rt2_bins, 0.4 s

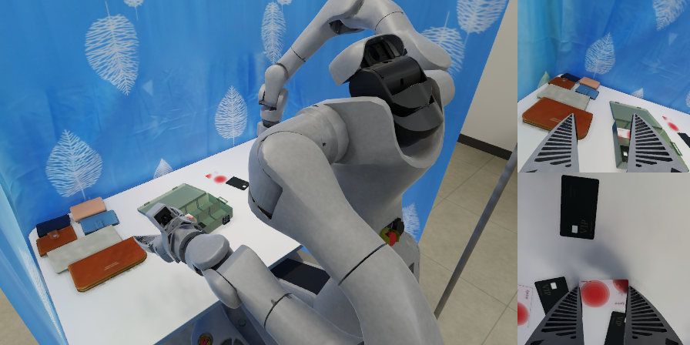R 468 -170 15, 9 5 -99, -47 88 0, 79. L 350 298 159, 92 0 -40, 13 -95 29, 94. Camera -309 504 756, 63 -53 -56, -64 -77 0

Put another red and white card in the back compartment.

0 128 128 128 128 129 128 98 128 128 128 128 128 128 53
